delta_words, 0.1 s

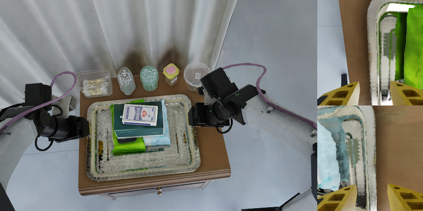R 112 779 296, -34 93 14, 94 34 9, 36. L -255 778 262, 32 92 20, 93 -35 9, 36. Camera 847, -2 91 41, 100 2 0

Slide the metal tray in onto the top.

R left 3 down 7 near 1 tipaway 0 close 1 L right 3 down 6 tipaway 0 open 1
